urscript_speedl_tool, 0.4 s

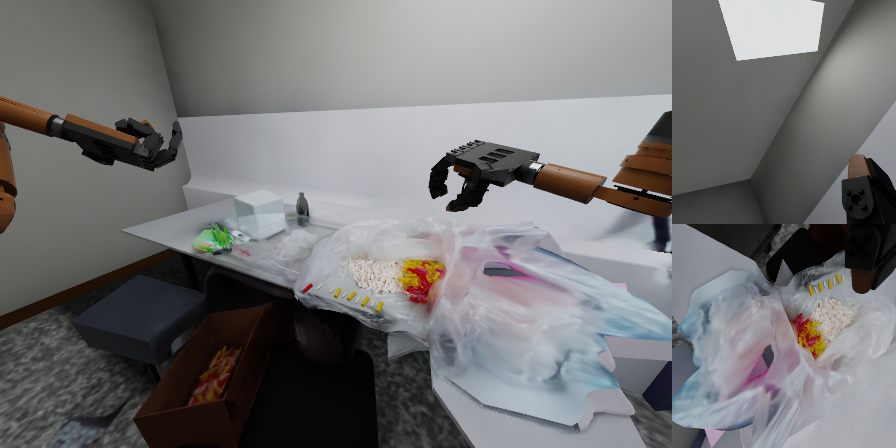R 300 178 594, -16 95 26, -7 25 -97, 61, tips -95 -72 151, -111 -134 154, -86 -152 151, -37 -90 42, -19 -109 34. L -506 -11 707, 13 -60 79, 99 8 -11, 61, tips -96 72 151, -110 134 153, -87 153 151, -37 91 42, -19 109 34. Base. Camera 570, 0 38 93, 100 0 0

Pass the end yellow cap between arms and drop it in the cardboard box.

speedl(in_tool([0.000, 0.000, 0.000, 0.00, 0.00, 0.00]), a=5) # right
rq_move(154) # right
set_thumb([0.000, 0.000, 0.000]) # right
set_index([0.000, 0.000, 0.000]) # right
set_middle([0.000, 0.000, 0.000]) # right
set_ring([0.000, 0.000, 0.000]) # right
set_little([0.000, 0.000, 0.000]) # right
speedl(in_tool([0.000, 0.000, 0.000, 0.00, 0.00, 0.00]), a=5) # left
rq_move(153) # left
set_thumb([0.000, 0.000, 0.000]) # left
set_index([0.000, 0.000, 0.000]) # left
set_middle([0.000, 0.000, 0.000]) # left
set_ring([0.000, 0.000, 0.000]) # left
set_little([0.000, 0.000, 0.000]) # left
set_base([0.050, 0.000, -0.014])
